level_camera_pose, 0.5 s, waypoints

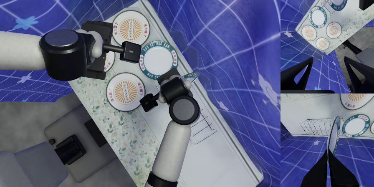R 123 705 41, 29 95 -8, -46 21 86, 3. L -108 575 131, 1 100 1, -15 1 -99, 89. Camera 996, 0 100 5, 100 0 0
R531676260529595492454521586003 L473644283501600501485501401089

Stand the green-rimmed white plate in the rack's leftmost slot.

R531676261529595492454521586000 L473643282
